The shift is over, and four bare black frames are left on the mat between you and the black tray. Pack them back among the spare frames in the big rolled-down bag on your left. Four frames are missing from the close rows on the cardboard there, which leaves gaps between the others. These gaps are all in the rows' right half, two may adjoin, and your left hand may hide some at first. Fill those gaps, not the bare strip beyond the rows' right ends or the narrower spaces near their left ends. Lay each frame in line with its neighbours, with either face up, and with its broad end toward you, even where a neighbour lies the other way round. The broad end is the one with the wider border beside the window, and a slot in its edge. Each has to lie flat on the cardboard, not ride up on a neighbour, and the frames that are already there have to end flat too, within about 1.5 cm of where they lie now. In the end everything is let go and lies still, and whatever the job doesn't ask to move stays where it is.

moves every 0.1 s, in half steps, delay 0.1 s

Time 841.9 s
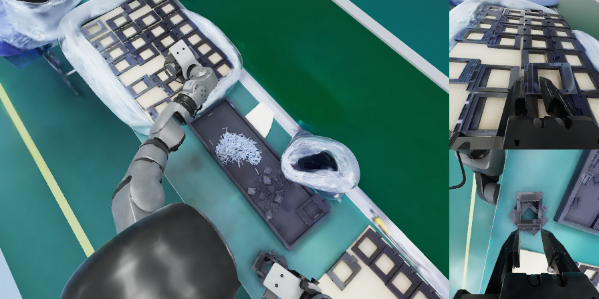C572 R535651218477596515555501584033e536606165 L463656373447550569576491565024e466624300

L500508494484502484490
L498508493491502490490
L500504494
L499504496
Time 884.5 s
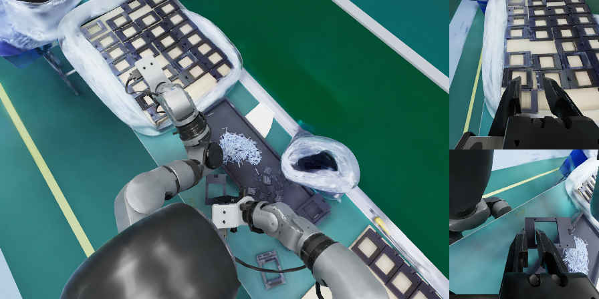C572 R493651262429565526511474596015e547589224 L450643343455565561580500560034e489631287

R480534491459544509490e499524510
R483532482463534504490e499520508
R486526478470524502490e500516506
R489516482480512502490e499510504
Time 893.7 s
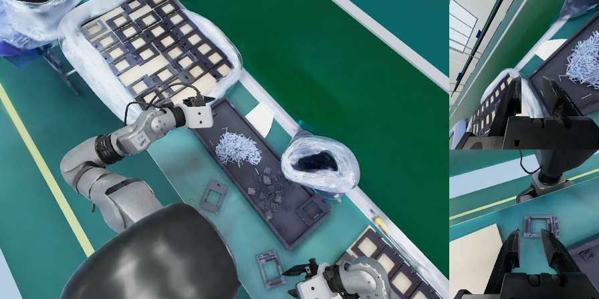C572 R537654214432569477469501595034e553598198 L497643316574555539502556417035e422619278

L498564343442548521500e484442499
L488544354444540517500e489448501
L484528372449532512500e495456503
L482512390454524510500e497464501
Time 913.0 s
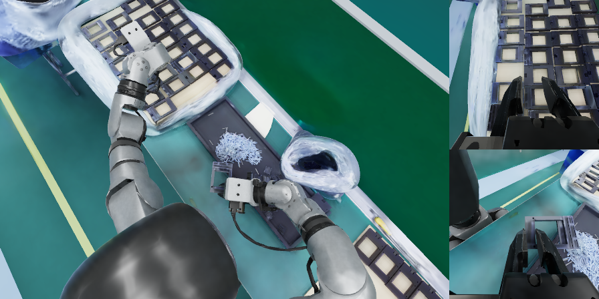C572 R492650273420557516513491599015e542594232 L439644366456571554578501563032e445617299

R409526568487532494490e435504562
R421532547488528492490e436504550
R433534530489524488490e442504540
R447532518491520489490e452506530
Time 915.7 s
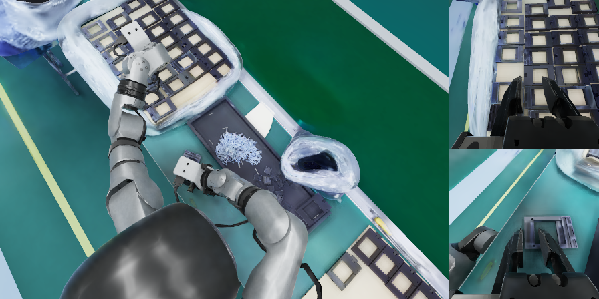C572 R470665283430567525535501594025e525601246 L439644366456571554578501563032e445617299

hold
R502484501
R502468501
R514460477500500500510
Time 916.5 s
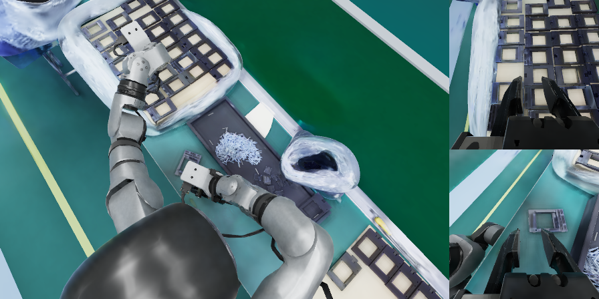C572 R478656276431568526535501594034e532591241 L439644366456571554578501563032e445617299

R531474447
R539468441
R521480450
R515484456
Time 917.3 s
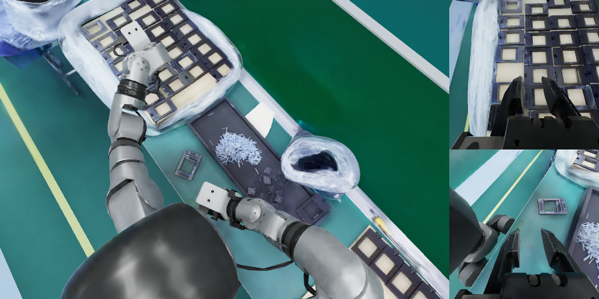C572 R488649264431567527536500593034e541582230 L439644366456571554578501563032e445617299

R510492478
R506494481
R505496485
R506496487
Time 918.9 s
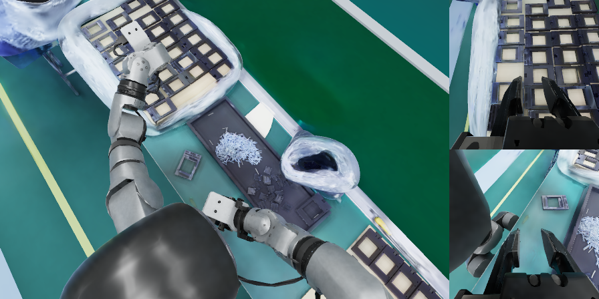C572 R491646259431568526535500594034e543579225 L439644366456571554578501563032e445618299

L503500505504504499500e497504497
L505500510507506498500e497506497
L508500513511508499500e497506497
L509502516513512500500e494510494
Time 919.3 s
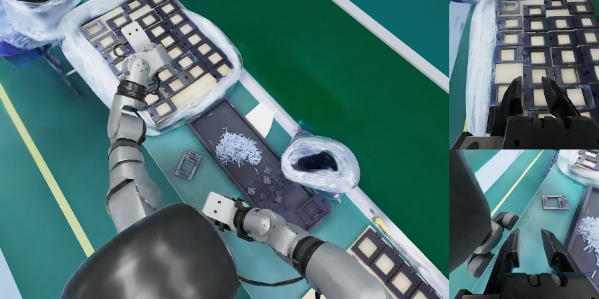C572 R491646259431568526535500594034e543579226 L440645367457570557580499560032e444618298

L512500521516516501500e490512492
L517498525519520500500e491512490
L519496525523524501500e487514489
L525494527525528500500e486516487
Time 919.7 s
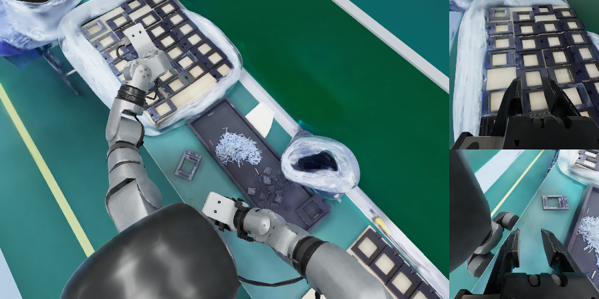C572 R491646259431568526535500594034e543579226 L442646371464563569587495550032e443621296

L527492526527530501500e484518484
L532488524528534499500e482518483
L536484519529538501500e479516480
L542482514529542501500e478516478
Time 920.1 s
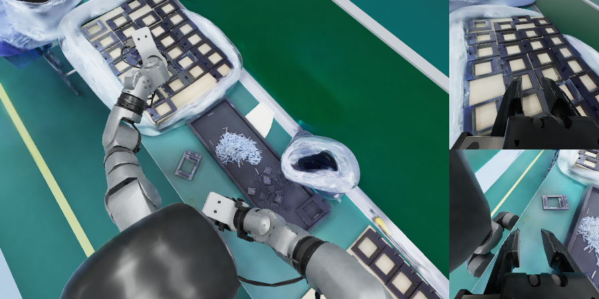C572 R490646259431568526535500594034e543579226 L447646374480553583595490529032e439624293

L548478508531546502500e476516477
L552478496529550501500e473514474
L555476487528552503500e472512471
L558474478528556505500e472510469
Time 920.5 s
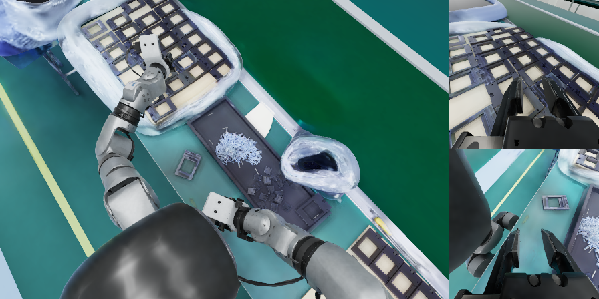C572 R491646259431568526535500594034e543579226 L456646373506540592600490498032e434626288

L560476466525558506500e471508467
L560476455525560506500e469506466
L559478440523562508500e468504464
L556482428520564511500e469500462
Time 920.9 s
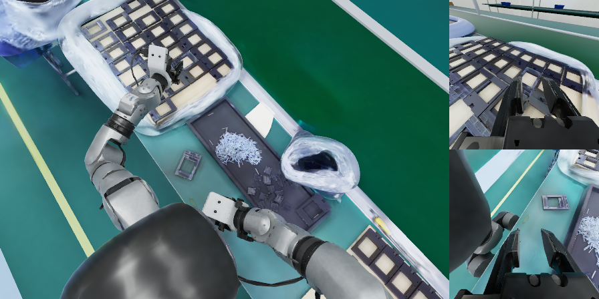C572 R490646259431568526535500594034e543579226 L468645363542530585590498456032e428627281

L554486417517566512500e469496462
L549490407514566513500e470494463
L541496398511566517500e471492461
L535500391509566518500e471488461
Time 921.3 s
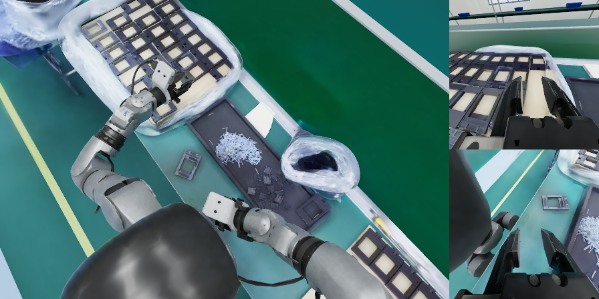C572 R490646259431568526535500594034e543579226 L476646348568531566568507427032e423627275

L526506386506564521500e473486461
L515510382503562522500e476484460
L504514381501560523500e476482460
L496516382499558523500e477478463
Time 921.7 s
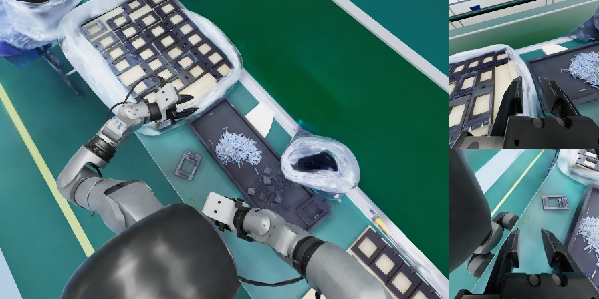C572 R490646259431568526535500594034e543579226 L481649326584541535532514406032e419624269

L489516384496556524500e481478464
L478516389495552526500e482478464
L472516395495548526500e484478467
L467516404494544525500e487476470
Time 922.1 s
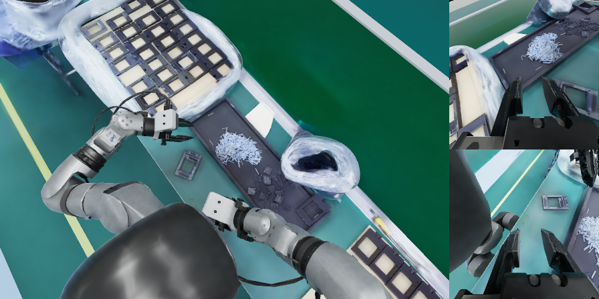C572 R490646259431568526535500594034e543579226 L477653303582557501493512401032e416620262

L466514413492540525500e488478473
L463512422492534523500e489480475
L464510433491528520500e491482476
L466506444492524518500e494482479
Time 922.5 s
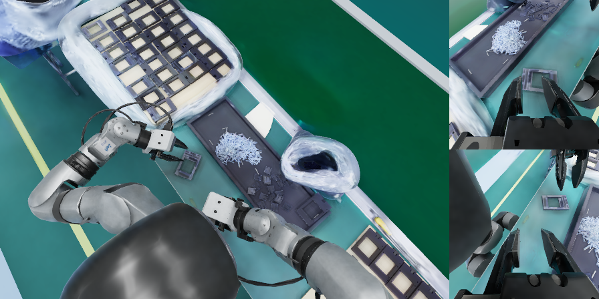C572 R490646259431568526535500594034e543579226 L473655291573566483473505404032e414617259

L471504456493518515500e495486484
L475504468496512511500e496488486
L481502481497506508500e498492489
L488500492e498494493
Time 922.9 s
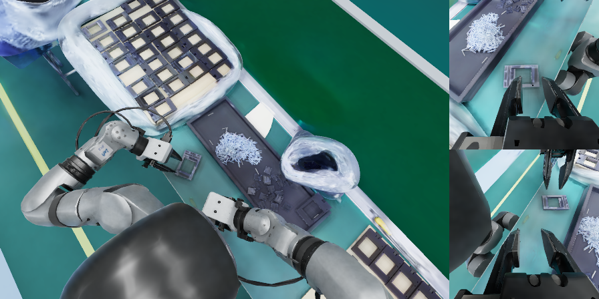C572 R490646259431568526535500594034e543579226 L469656285566571474462501407032e413615257

L491500497
L492500497
L492500499
L492500499
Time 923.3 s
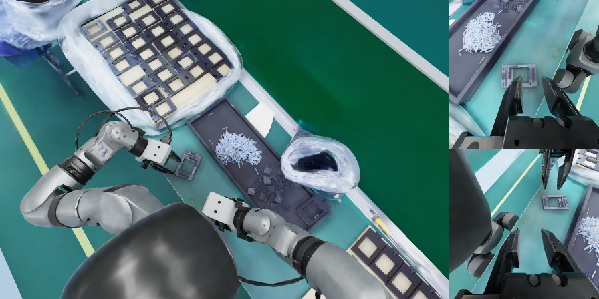C572 R490646259431568526535500594034e543579226 L469656284565571473462501408032e413615257

L492500499
L494500500
hold
hold
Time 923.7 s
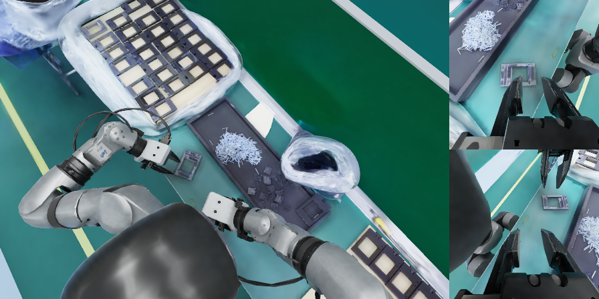C572 R490646259431568526535500594034e543579226 L468656284565571474463500407032e413615256

hold
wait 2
L506510496
L513520492
L517528487500498500500
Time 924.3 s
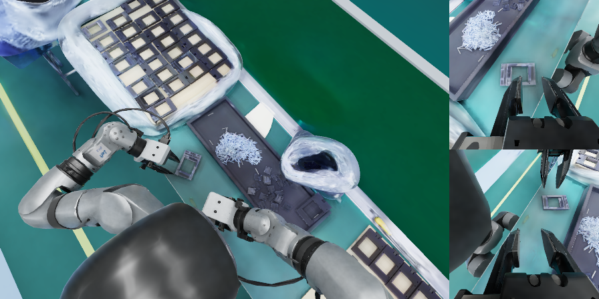C572 R490646259431568526535500594034e543579226 L469657284566571474464500407032e413615256

L520530486
L520530486
L520530486500500500500
L515520488
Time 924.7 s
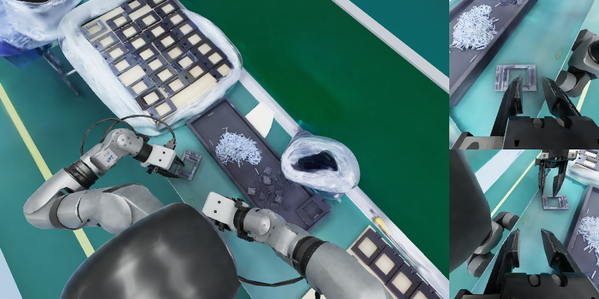C572 R490646259431568526535500594034e543579226 L472662282566571475465500406032e414617256

L509520492
L506520496
L503518497
L503510497
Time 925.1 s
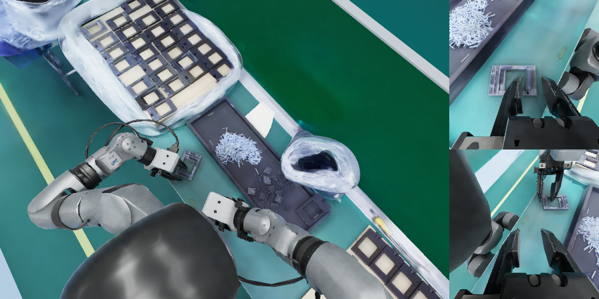C572 R490646259431568526535500594034e543579226 L472665281566571475465499406032e414619256

L503504497500500500468
L504502499500500500468
L503502499500502500482
L503502497500502500485
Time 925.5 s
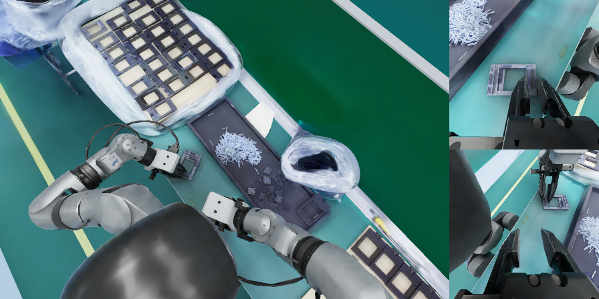C572 R490646259431568526535500594034e543579226 L472665281566571475466499406015e415619255

L503502497500502500485
L503502499500502500485
L503490497
L503476497
L501466498
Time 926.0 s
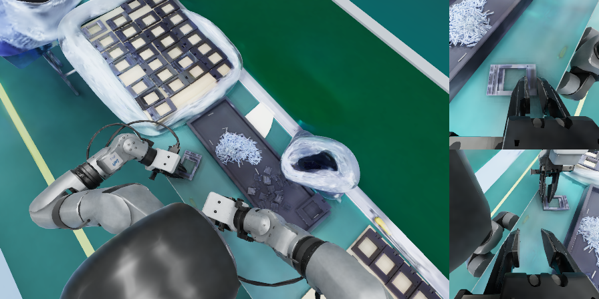C572 R490646259431568526535500594034e543579226 L473664281566571475465499406015e414618256

L501462503
L501462503
L499474502
L499474502
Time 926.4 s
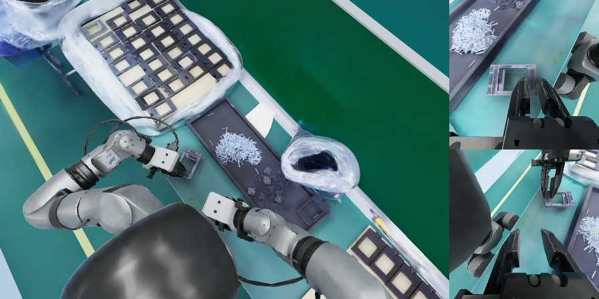C572 R490646259431568526535500594034e543579226 L473658281566571475465500406015e414616256

L499470502
L500464500
L499462502
L499462502e495468503
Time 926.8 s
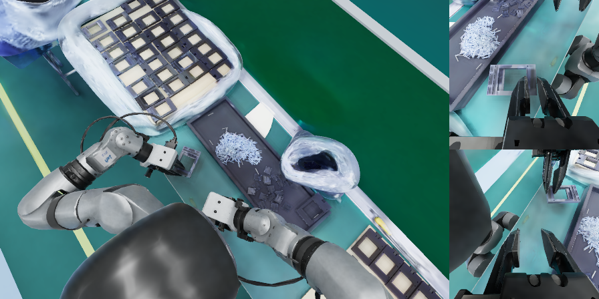C572 R490646259431568526535500594034e543579226 L473653281566571475465499406015e413613256

L499474502e495472503
L499486502
L503492505
L501496503
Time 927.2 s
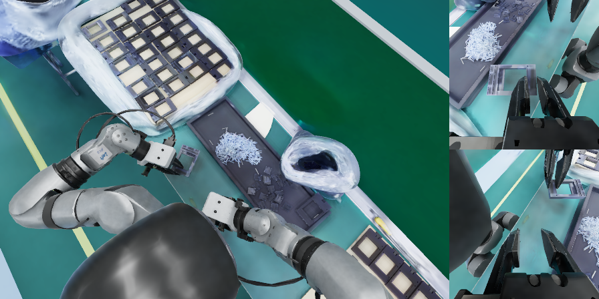C572 R490646259431568526535500594034e543579226 L473651281566571474465499406015e412610256

L499496502
hold
hold
hold
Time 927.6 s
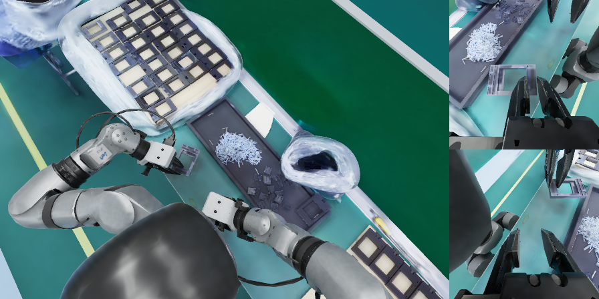C572 R490646259431568526535500594034e543579226 L473650281566571475465499406016e412610256

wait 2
L500500506503498499490e500502500
L505500523507492498490e501508503
L509500547515484494490e502516507
L512498578524474491490e504526512
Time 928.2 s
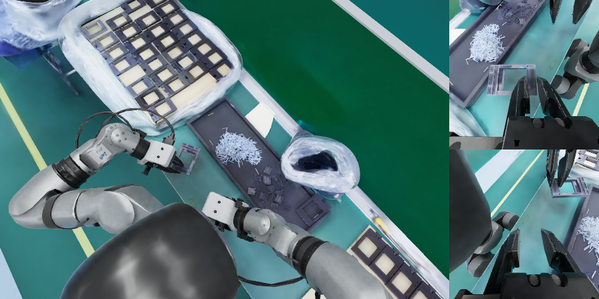C572 R490646259431568526535500594034e543579226 L474650284569570480468503405016e413612257

L509492604531464489490e508534515
L506484631537456485490e512540521
L500474650540446482490e516546527
L490460666543438479490e521548530
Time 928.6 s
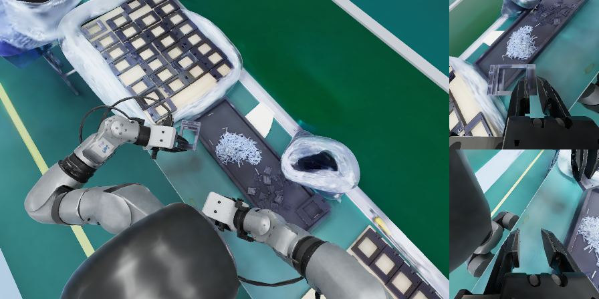C572 R490646259431568526535500594034e543579226 L477647304577563511493524403016e415619260

L476446676544432475490e526550534
L458434680544424471490e531552538
L437424679543420468490e538550544
L417418670539414465490e545548547
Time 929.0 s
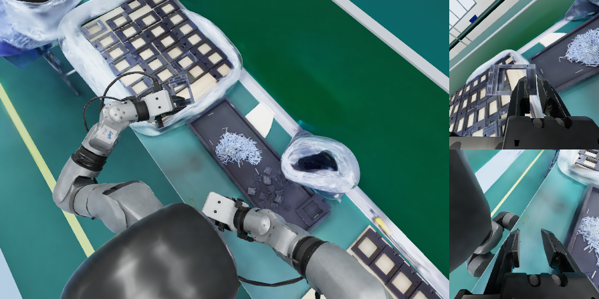C572 R490646259431568526535500594034e543579226 L472636335572539557540544420016e421628266

L395420659534410461490e550542551
L380428641529408459490e556536553
L366448621520406458490e560530554
L363464597512408458490e564522555
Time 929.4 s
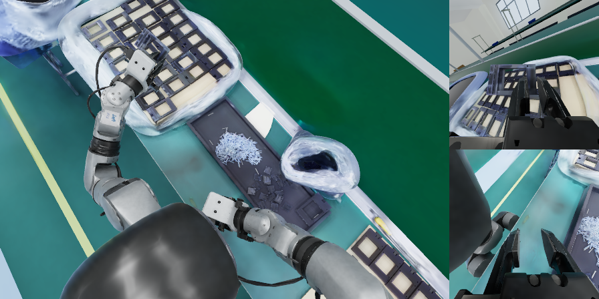C572 R490646259431568526535500594034e543579226 L454624361536511593585537463016e430635275

L367486575504412457490e565514556
L378508556498416457490e568506555
L396528539491422459490e567498552
L420544524482430460490e565490550
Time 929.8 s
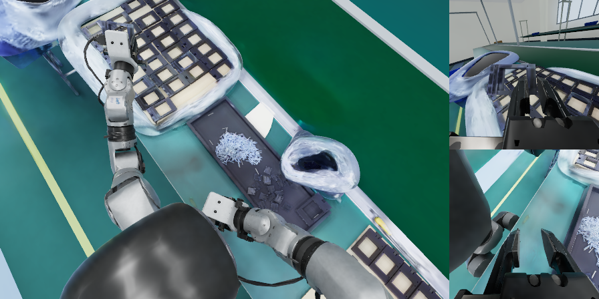C572 R490646259431568526535500594034e543579226 L432625372487508599599509512016e442638284

L443556512477438463490e564484547
L467558504473448468490e561478544
L488554498472456471490e556474540
L506552494468464476490e551470536
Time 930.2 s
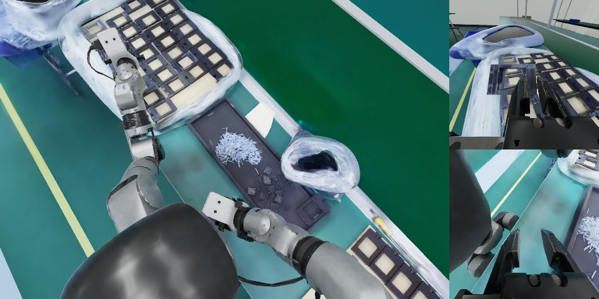C572 R490646259431568526535500594034e543579226 L424638373459531586588490546016e454636291

L520542492469470479490e547468531
L526528492474478485490e540468526
L530518493476484490490e533472522
L527506494481490494490e526474517
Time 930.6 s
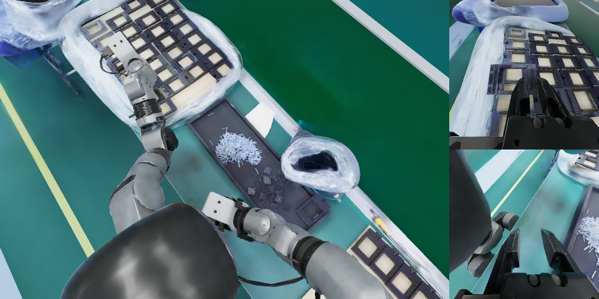C572 R490646259431568526535500594034e543579226 L428648370452553570578488562016e461632296

L524496498486494497490e521478513
L516486501495498503490e514484509
L509478505e508490507
L506474508503502505490
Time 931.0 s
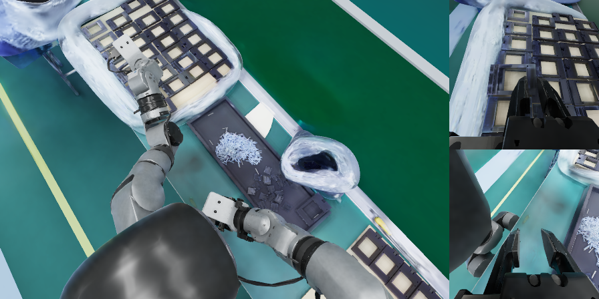C572 R490646259431568526535500594034e543579226 L430651369452560564575491565016e464629297

L507472511504502506490
L507472511504502506490
L505470510506502506490
L505474510505502504490
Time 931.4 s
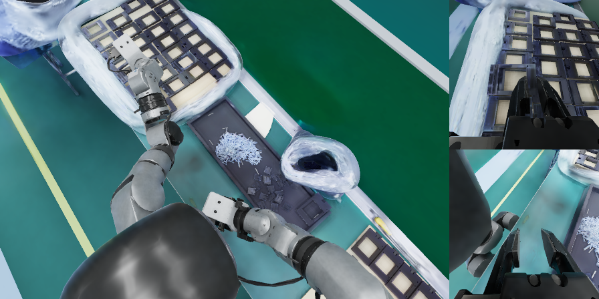C572 R490646259431568526535500594034e543579226 L431650369452560564575491565016e464629297

L502482507
L503492503
hold
hold
